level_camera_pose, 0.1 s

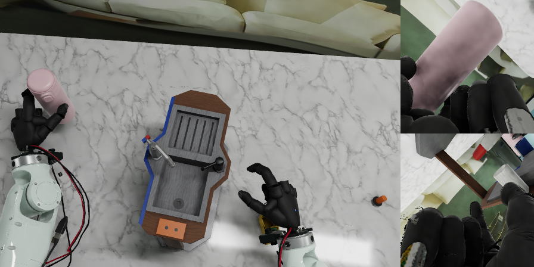R 108 949 224, -92 -17 36, -37 0 -93, 44, tips 5 -123 192, 6 -174 190, -10 -138 116, 10 -132 107, 20 -121 92. L -364 958 434, 66 2 75, -75 -1 66, 60, tips -20 117 196, -14 191 201, -10 135 108, 3 134 100, 19 124 92. Camera 1122, 0 94 34, 100 0 0
R527737306408483536463500407044t500500500i500500500m500500500r500500500l500500500 L409739358566502575425499566060t500500500i500500500m500500500r500500500l500500500

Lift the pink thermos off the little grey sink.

R527737306408483536463500407045 L403742360558501582418499558017
